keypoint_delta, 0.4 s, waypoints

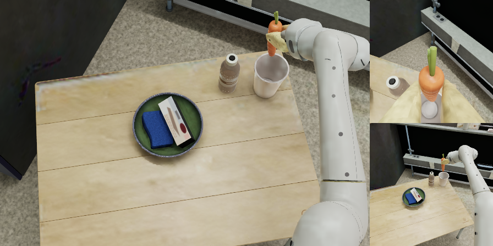R 240 1042 715, -33 69 64, 88 -3 48, 35. Camera 1317, 0 92 40, 100 0 0

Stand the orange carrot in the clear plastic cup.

R507567492530499515469502481
